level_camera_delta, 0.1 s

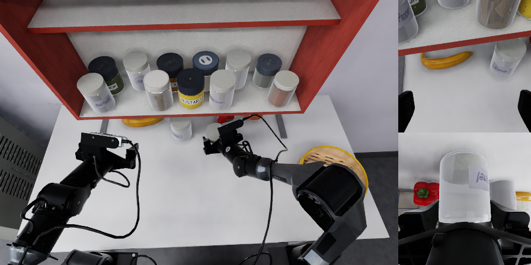R 50 727 414, -35 55 76, -91 -2 -41, 77. L -234 553 288, 15 56 81, 98 0 -18, 98. Camera 803, -1 86 51, 100 1 0

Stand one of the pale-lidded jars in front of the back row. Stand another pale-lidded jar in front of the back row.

R503481492500498499460 L500500500500500500501
